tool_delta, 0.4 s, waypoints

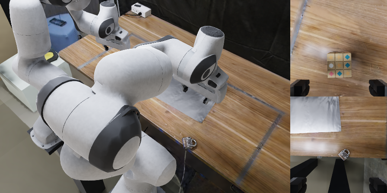R 187 718 616, -2 100 -1, 77 2 -64, 78. L -177 906 1103, 0 100 1, 90 0 -44, 78. Camera 1035, 0 76 65, 100 0 0

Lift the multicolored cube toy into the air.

L511499524500500497500
